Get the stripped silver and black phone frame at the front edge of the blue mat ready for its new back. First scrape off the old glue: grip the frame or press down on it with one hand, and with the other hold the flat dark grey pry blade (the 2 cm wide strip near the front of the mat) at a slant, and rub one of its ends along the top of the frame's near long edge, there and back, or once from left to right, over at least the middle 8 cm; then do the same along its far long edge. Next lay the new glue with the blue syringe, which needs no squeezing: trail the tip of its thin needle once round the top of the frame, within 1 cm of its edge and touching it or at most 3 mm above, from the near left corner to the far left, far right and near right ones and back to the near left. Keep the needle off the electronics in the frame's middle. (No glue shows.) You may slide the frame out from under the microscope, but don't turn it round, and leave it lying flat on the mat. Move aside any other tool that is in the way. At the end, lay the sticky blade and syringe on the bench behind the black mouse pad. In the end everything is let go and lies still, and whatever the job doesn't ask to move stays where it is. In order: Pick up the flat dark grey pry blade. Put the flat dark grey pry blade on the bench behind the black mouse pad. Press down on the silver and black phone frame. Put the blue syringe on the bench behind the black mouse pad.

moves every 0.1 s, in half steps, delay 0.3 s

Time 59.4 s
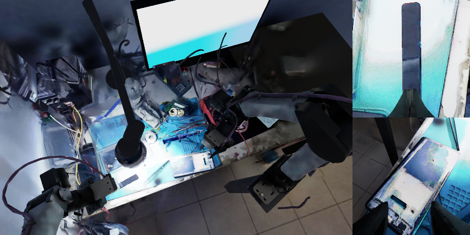C569 R528681282446560441427502568040 L441691253546586521547497412000

L513454495
L525438487
L535424480
L529438482
L523464482
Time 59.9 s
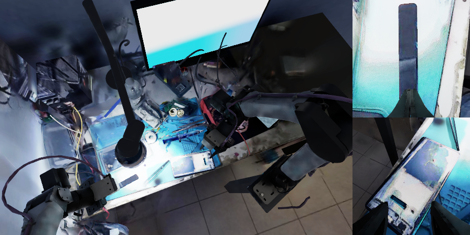C569 R528681282446560441427502568040 L442689252546586520547496412000

L515488485498498495500
L513494486496498494500
L512492488
L510492491
L507492494
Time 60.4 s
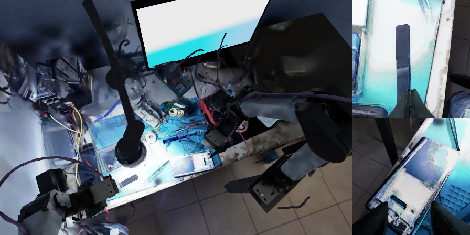C569 R528681282446560441427502568040 L445682251545587522546499411000

L506490496
L504490500
L504492502
L502496501
hold
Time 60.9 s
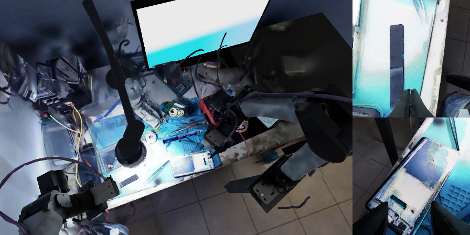C569 R528681282446560441427502568040 L446682249546586521547496412000

hold
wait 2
L494504504502500501530
L491508505500500500530
L488512508500500500520
L485514511
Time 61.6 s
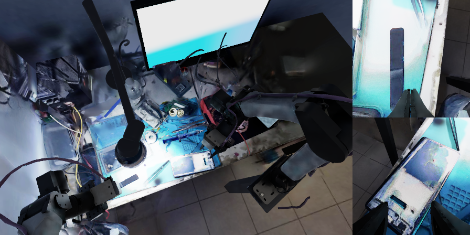C569 R528681282446560441427502568040 L446681249547586521547497412010

L479518513
L476520516
L479518515
L482518516
L484520517
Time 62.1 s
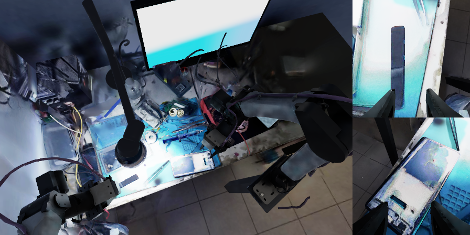C569 R528681282446560441427502568040 L445682250547586521548496412030

L483522519
L481524520
L481520520503504503500
L481522520505504504500
L481524518505504504500
